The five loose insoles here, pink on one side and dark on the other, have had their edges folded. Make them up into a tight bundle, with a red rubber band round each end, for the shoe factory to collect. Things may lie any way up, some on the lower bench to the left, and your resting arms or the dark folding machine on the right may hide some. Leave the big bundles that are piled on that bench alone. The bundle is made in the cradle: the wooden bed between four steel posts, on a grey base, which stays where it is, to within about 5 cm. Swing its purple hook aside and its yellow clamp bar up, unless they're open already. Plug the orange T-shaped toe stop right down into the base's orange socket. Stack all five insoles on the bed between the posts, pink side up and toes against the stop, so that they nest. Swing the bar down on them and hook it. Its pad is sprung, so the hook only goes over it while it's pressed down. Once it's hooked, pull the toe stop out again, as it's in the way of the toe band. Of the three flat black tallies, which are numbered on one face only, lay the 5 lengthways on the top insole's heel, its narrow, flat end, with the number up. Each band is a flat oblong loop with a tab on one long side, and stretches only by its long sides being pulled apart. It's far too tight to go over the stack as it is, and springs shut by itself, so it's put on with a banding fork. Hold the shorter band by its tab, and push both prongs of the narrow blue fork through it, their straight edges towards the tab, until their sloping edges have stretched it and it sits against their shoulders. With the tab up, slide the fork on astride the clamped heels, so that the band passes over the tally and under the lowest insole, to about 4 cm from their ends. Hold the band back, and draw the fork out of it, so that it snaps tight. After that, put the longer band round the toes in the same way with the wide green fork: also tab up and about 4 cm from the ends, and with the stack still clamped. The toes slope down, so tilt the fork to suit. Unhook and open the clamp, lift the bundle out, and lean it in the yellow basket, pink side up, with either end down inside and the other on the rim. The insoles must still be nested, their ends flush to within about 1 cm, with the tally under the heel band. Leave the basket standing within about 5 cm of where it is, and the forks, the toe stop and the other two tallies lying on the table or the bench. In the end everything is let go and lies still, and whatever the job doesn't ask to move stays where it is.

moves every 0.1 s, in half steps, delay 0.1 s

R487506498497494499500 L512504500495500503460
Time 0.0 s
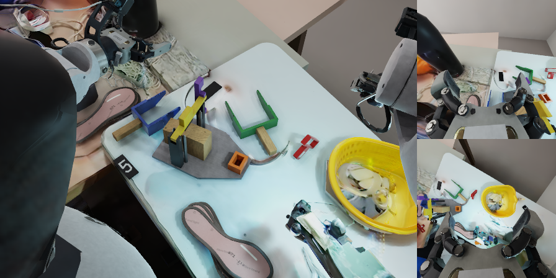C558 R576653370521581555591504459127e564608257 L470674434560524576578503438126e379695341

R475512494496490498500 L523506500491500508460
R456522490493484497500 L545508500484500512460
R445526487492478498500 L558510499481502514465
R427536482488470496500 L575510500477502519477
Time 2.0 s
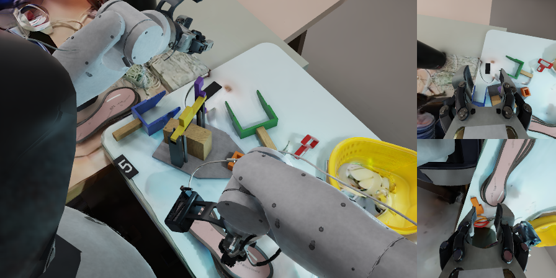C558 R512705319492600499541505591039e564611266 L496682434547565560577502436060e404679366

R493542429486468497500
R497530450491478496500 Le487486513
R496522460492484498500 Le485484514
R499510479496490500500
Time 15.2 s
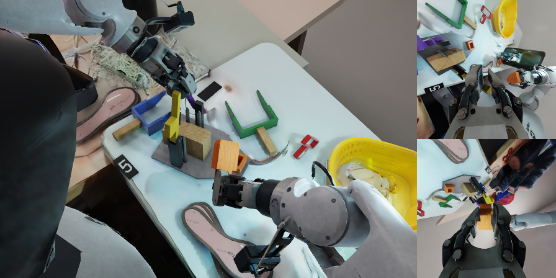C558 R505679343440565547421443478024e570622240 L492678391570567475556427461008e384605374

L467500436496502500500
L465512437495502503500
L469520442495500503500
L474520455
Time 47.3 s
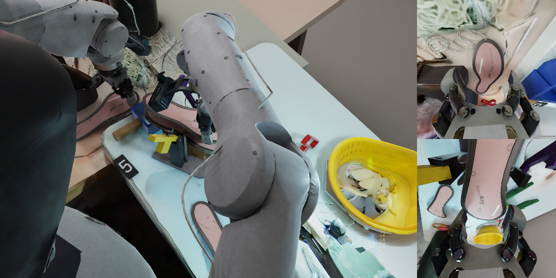C558 R503708390504600500530499595079e517624316 L442739436499600508577506437098e410625381

R498536497e509528504 L505532497499504498500
R501530497e511524503 L504526500
R500526496 L503524498
R498514497 L505514497
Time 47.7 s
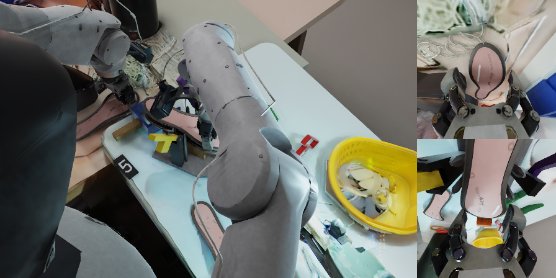C558 R504713390505600499530499596079e518628317 L442744436499600508576506435098e411629381

R499506498 L505504497
R499504498500498500514 L506500499499500498460
R499504498500498500510 L506498499499500498460
R498504497498500501508 L505500497499500498460
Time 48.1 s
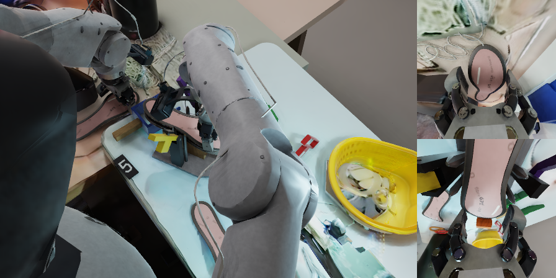C558 R504714390504600500529499596084e518629317 L442745437500600508576506435083e412631381

R498502497 L504500495499500498460
R498490497 L504500495499500498460
R498476497 L503500498500500500460
R500456496 L503486498
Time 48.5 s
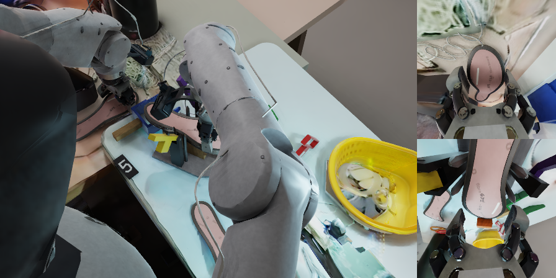C558 R503713390504600499530500595088e518628317 L442745436500600508576506435081e412630381

R499444491502502499500 L503474498
R500442481503504501500 L507454500
R502444468504504502500 L508442502499502498490
R506454449505510504500 L518434503499508498490
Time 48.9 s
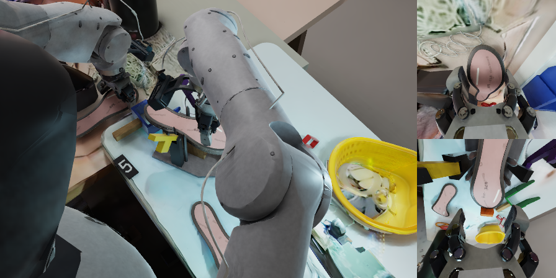C558 R503702387503600501532498595088e522620313 L443740436499600508576506435081e411626380

R504464434507512507500 L524432504499510498490
R503474411506516510515 L538424505500516500490
R506478395506520510515e583440413 L553418505500522500490
R502494381506524510510e578454409 L571406501501528497490
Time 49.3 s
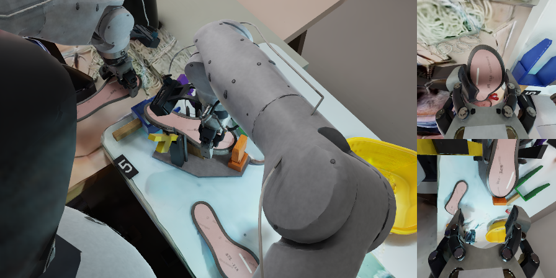C558 R505695374498600507544495590097e533607302 L448726437500600507569505428081e412618379

R495510378506526510500 L576398497501532497490
R495538378500524504500 L583394489501538497490
R499558381496522500500 L585398482502542499490
R510572383490520495500 L586406468500544500490
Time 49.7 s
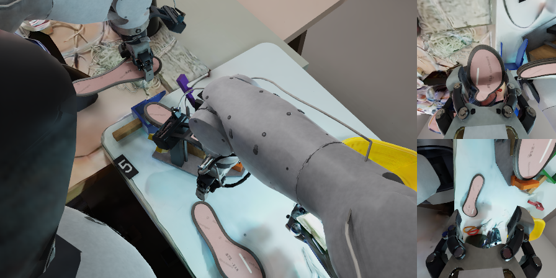C558 R505699353495599512560494579103e546600287 L462708435502600507550505413081e417611376

R522576387486518492500 L587412455499548498490e522468479
R533572402486514490500 L588430436501550497490e520466478
R539566412486510490500 L588446422499550498490
R537556427488508491500 L586472404497548499490
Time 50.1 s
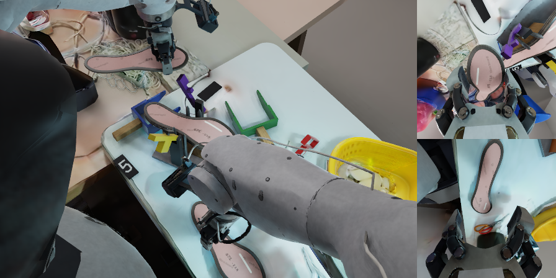C558 R510712333502600506569495572103e549601283 L478693425503600506518505402081e422604371

R533550439490506492500 L579486399499546498490
R525538456491504494500 L570506393499542498490
R518528465492504495500 L565516392498540501490
R511516479 L551526405498532501490
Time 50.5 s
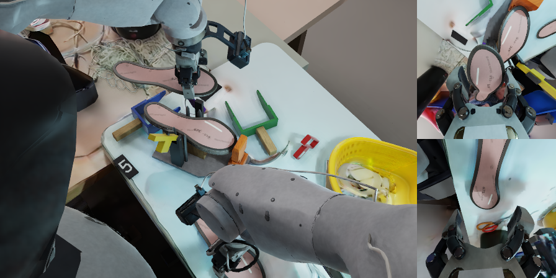C558 R516720324507600500572495569103e551603282 L493692406505600504488505401081e427599366

R502508487 L543528417498526501490
R499504494 L528536443498516501490
R499502494 L522544456499512498490
R500502496 L509544476500506500490
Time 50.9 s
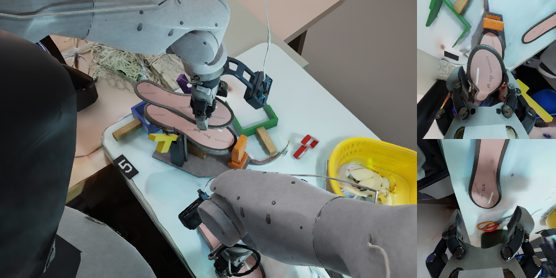C558 R517722322508600499573495569103e551603283 L501699392506600503472505404080e433600363

R500502496 L503538486
R500502496 L500520496
R500502496 L499506498
R500502496
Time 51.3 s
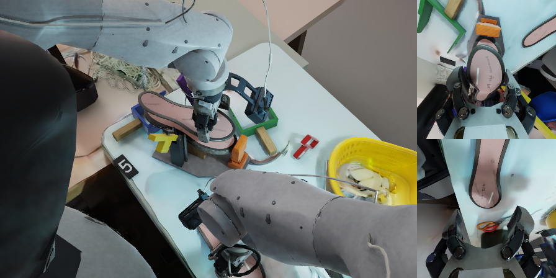C558 R517722322508600499573495569103e551603283 L501704390505600503471505405080e435602364

R500502496
R500502496
R500502496
hold
hold
